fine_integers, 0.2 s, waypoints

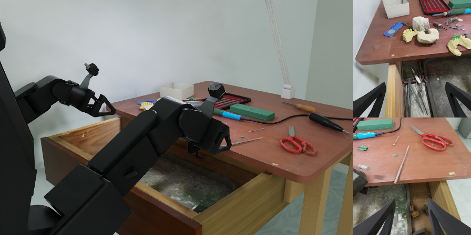R 497 -230 47, 82 -3 -58, -6 -100 -4, 50. L 471 195 42, 86 -9 -51, -10 -99 0, 91. Camera -75 -667 352, 67 67 -33, 71 -71 0
49748,-22990,4748,-27789,1164,-14395,4959,47120,19478,4160,26840,-1391,15296,9134

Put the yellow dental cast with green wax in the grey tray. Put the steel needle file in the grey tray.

56685,-22689,5794,-29027,2409,-11748,2582,51249,14152,4881,27100,-3180,13372,8812
